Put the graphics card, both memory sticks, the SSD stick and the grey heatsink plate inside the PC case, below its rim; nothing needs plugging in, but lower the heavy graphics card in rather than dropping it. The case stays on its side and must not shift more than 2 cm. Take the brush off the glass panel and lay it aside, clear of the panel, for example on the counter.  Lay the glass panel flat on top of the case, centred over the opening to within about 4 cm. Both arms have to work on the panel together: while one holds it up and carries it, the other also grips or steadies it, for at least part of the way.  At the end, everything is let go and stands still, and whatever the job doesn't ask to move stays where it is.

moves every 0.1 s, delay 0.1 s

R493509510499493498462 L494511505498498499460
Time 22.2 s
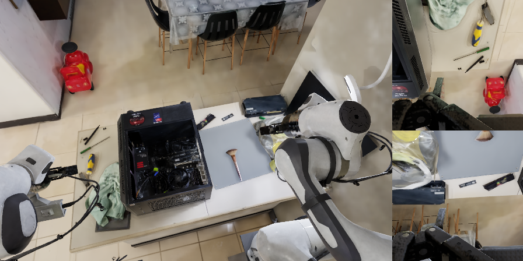C557 R568661364487587547402498478088e587617215 L390662321487588546403498476088e436618178

R486518519499487496462 L489522510496496498460
R487519521499489497465 L489522511497496498460
R489516520499489497475 L490520511497496499460
R488516519499486496484 L488521508497496498466
R488516519499489498494 L489521509497497499475
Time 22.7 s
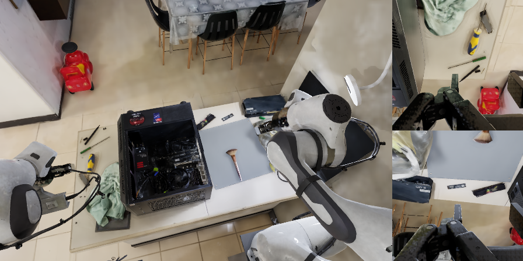C557 R562669371484589543409503458053e591608225 L386672325487591540405499470053e435610186

R488517521499489497500 L489521512497497498484
R487516520499485496500 L489521510496496498493
R487515518499489497500 L489519510497496498500
R488517521499489497500 L490520511497496499500
R487517520499486496500 L489521510497496498500
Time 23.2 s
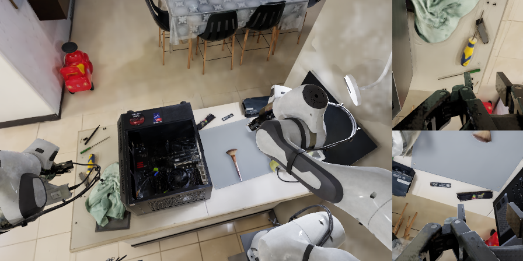C557 R555678381480591537421508439050e593598243 L380683330488594533407501463032e432600200

R488516518499489498500 L489520509497497498500
R488516520499489498500 L489521512497496498500
R487517519499486496500 L490521511496496498500
R488516518499489497500 L490520510497497499500
R487517521499489497500 L489520511497496498500
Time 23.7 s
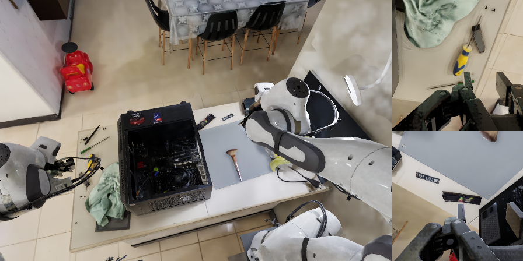C557 R548687390478593531439512422050e591593261 L374694334489596526410501457032e427594214

R486518520499486497500 L489521510497495498500
R488516519499489498500 L490520510497497498500
R488517521499489497500 L490521512497497498500
R486517520499486496500 L490522511496496497500
R488515518499489497500 L490519510497496498500
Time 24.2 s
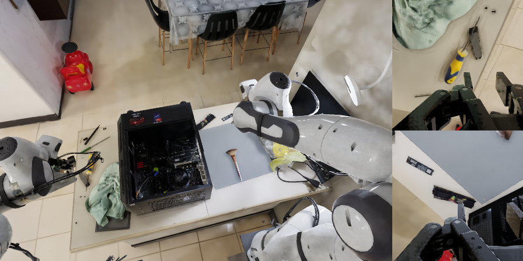C557 R541696400478594524459514410050e584591278 L369705338491598520413502450032e422590230

R488517520499489497500 L491520512497497499500
R487518520499486497500 L490521510497496498500
R488516519498489497500 L489520509497496498500
R487518521498489497500 L490522512497497498500
R486517520499486496500 L491523511497496498500
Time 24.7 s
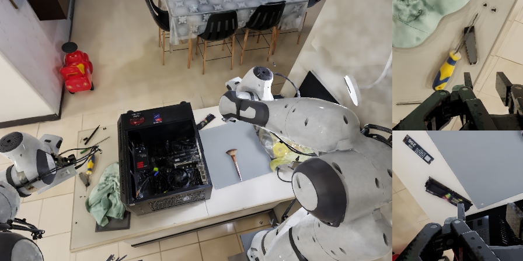C557 R534706409480596518482514403050e571593294 L363716343493599513417502444032e417591247

R489515518499489497500 L491520509497497498500
R487518519499489497500 L492522510497497498500
R486518520499486497500 L493524509497496498500
R489516519498489497500 L493524506497497498500
R487518520498489497500 L494526507497497498500
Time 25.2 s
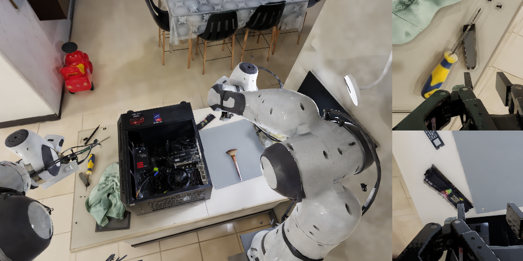C557 R527715419483598512506513401050e559598306 L359728347496600507422501438032e413594262

R486517520499486497500 L496527505497496498500
R489515518499489497500 L496525505497497499500
R488518518499489497500 L497528505498497499500
R487517519499486497500 L499529503497497498500
R489516518498489497500 L499529502497498498500
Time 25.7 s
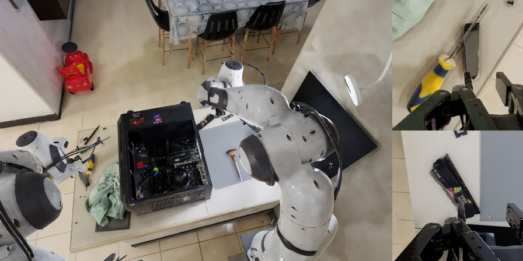C557 R521723427487599508527511404050e551606317 L357740349498600502425500434032e409599274

R491522518498488496500 L499515504
R490524516499485495500 L501501502
R492520513499490497500 L500496499
R494523510499490497500
R496521508499487497500
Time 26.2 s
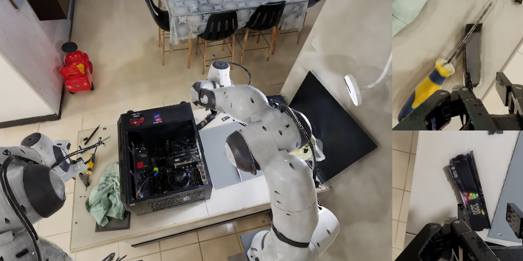C557 R516735435493600503551506414050e545618328 L356747349500600500426500432032e407603280

R496523508499489497500
R497521506499492497500
R499515503499493498500
R499511502499494498500
R500510502499496499500
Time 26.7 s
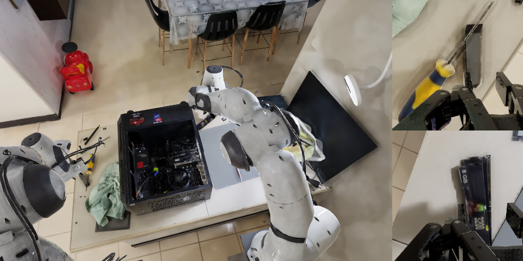C557 R514745437498600501565502424050e543626333 L357748349500600500426500432032e407603280

R500509502500497499500
R500508501500497499500
R500507501500497499500
R499508501499497499500
R500508502500497499500
